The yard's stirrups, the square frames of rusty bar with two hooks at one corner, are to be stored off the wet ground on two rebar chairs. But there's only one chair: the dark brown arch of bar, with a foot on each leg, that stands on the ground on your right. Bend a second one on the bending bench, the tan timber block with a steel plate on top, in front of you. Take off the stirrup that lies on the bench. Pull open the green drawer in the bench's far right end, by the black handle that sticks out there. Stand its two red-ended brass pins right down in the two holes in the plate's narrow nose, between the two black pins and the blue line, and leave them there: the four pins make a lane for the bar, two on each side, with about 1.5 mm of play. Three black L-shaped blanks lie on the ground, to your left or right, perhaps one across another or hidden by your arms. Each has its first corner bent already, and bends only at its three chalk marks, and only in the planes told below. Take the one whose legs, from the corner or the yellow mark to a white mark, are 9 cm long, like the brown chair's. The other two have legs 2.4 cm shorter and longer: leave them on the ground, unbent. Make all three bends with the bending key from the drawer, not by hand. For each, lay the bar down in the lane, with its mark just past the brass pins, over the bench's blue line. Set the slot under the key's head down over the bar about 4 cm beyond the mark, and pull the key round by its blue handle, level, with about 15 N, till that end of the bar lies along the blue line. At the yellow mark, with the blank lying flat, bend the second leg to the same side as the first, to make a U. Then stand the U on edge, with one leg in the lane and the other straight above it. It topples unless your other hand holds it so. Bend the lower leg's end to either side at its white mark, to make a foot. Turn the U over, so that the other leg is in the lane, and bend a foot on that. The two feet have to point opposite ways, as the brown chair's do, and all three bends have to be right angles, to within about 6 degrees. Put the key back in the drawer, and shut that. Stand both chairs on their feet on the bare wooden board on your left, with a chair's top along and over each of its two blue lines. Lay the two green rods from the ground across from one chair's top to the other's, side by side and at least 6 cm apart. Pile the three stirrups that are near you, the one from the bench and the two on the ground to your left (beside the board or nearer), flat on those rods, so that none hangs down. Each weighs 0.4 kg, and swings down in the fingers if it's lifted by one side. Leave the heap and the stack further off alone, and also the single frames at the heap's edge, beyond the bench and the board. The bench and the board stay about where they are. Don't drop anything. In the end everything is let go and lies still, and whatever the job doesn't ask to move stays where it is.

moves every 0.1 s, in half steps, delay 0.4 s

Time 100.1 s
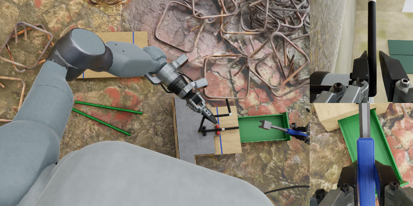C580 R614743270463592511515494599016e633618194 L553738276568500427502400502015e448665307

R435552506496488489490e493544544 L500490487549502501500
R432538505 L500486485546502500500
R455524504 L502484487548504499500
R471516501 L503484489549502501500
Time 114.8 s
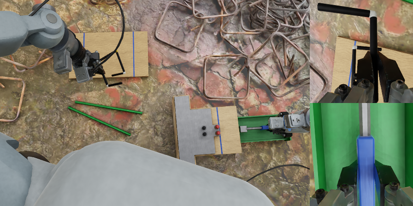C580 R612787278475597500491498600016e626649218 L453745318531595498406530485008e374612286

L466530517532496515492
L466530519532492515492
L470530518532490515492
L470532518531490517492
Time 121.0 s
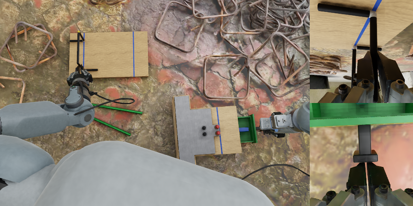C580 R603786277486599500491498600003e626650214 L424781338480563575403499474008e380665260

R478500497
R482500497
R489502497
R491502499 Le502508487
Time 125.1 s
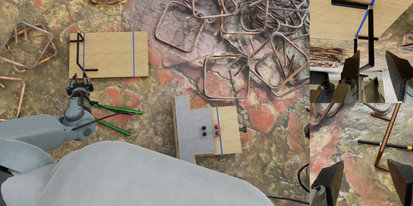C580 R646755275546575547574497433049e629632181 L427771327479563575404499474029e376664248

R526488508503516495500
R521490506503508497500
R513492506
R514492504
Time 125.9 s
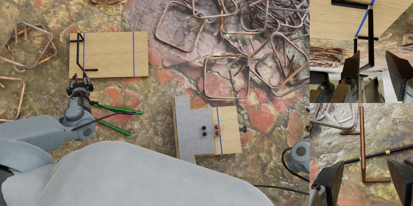C580 R652754275561571535551498414049e626643183 L427771327479563575404499474029e376665246

R505496503
R504496501
hold
hold
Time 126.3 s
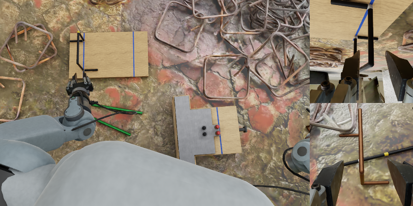C580 R653753275562570535551498414049e626643183 L427771327479563575404499474029e376665246

hold
hold
R504514505500500500486
R507530510500500500486
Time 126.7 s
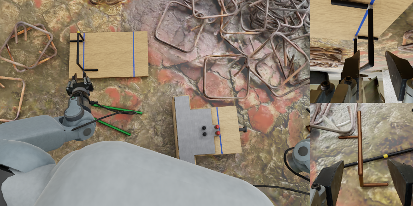C580 R654753275562570535551498414049e626643183 L427771327479563575404499474029e376665246

R516558518500500500489
R526578521
R530570515
R535552510
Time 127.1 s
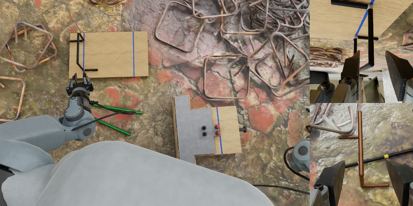C580 R654754276562570535551498414042e626645183 L427771327479563575404499474029e376665246

R530534509
R524528509
R514518506
R509512501
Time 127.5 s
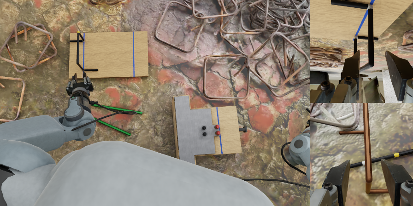C580 R659767281562570536551498414035e622655188 L427771327479563575404499474029e376665246

R503508501e492512501
R498506501e493512498
R497506497498502501464
R498506494498502501464
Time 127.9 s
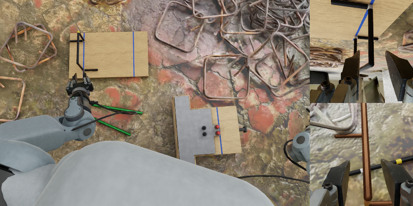C580 R663771282562570535551498414035e620658190 L427771327479563575404499474029e376665246

R497504499500500500476
R500502500500500500493
R499502498500500500492
R499502498500500500492
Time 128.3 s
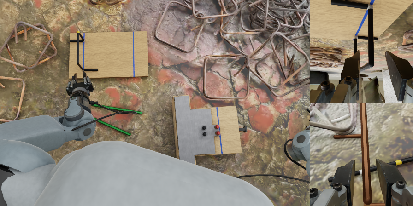C580 R663772283563570534551497414008e620659190 L427771327479563575404499474029e376665246

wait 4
R497484497 L504482501493498498511
R492466496 L511466503486496496511
R485430499500498500492 L527422512475492489508
R478404503502494499492 L540394514465488482500
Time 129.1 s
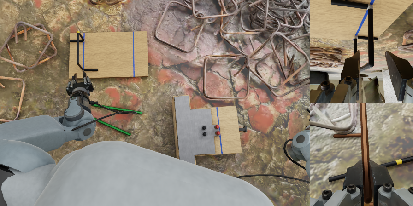C580 R663772283563570535551498414008e620658189 L427771327479563575404499474029e376664247

R439412513502474499492 L556376524465484476500
R404434521503458501492 L565386519466480471500
R373456522501446502492 L571412513466476467500
R368462521498440501492e510446474 L572432508468470466500e513504540
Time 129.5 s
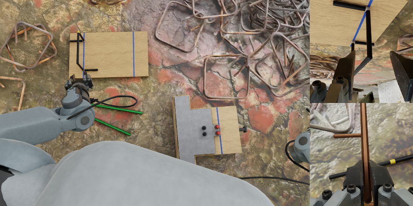C580 R661761281562570535551496414008e623652186 L429761325479578559405499467039e373658251

R364464521499438503492e507450477 L576456501469466464500e520514538
R368462521501440502492 L577470498471462463500
R371460523500440500492 L580486489471460463500
R368464520500440500492 L584494488473458462500e518518515
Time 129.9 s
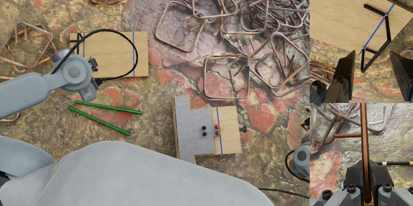C580 R640750285546570555578497438008e627639181 L444744324491595531414508450039e373655258

R368468520501440502492 L586494481473460462500e512508517
R371468523501440502492 L582490480474464466500
R373470524502440499492 L592482472471468467500
R373470524502440499492 L597476469469470470500e524526509
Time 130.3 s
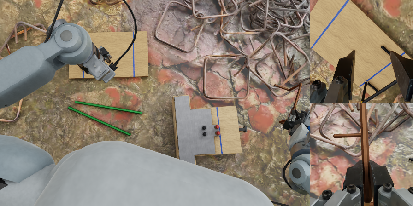C580 R613744289518570569597497477008e628631179 L463740320513599510435516425039e378661262

R371476523503442501492 L596464467471476474500e524518522
R369476525503442501492 L594458466472484478500
R369482523503440501492e487564519 L584462467477488480500
R372482527503440501492e484578528 L567468474482490485500e518510517
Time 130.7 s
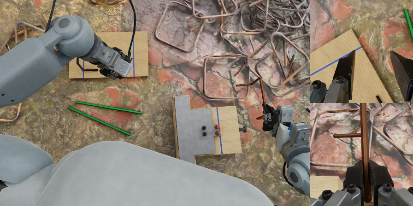C580 R587740293487571569598497521008e629631180 L483736314536593495459511409039e382666264

R376484527502444499492 L541478485488494489500e504492520
R375484530502442499492 L524486490494498494500
R376486527503444501492 L509496495
R385490527503446501492 L504498499
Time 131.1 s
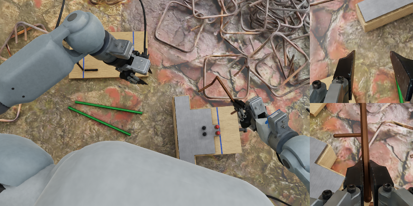C580 R560738296457571557579498561008e627641185 L500728308550585484469500405039e387670266

R408492521502456499492 Le492484513
R425490520502466499492 Le490482516
R454494515502478499492
R470494512502486499492
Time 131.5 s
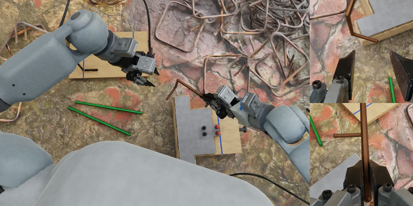C580 R534736300438570535547498588008e623656198 L503726307552583483470499405039e387669268

R490498507502494499492
R496494506
R501496502
R501494502
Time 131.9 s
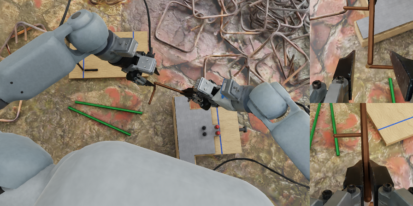C580 R523736302433570524532498595008e619662210 L503726306552583483470499405039e386668269

R501494502
R501496502
R501496502
hold
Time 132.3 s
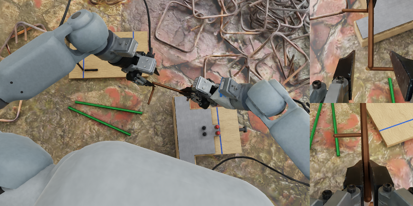C580 R522736303433570523530498595008e619663212 L503726306552583482470499405039e386668269

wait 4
L510512497500500500495
L519524494500500500495
L528538489
L530546490
L526540490
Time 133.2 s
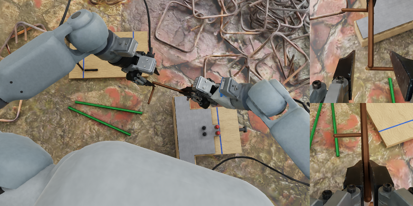C580 R522735303432570523530497595008e619662212 L503726307552583483470499405039e386668270

L520532491e514512506
L513520496e508504506
L509512495
L506504498
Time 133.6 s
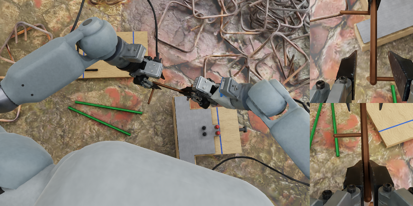C580 R522735303432570523530497595008e619662212 L509734305552583482471498404035e390672270

L504502499
L504502499500502500465
L504500499500502500465
L500500500500500500475
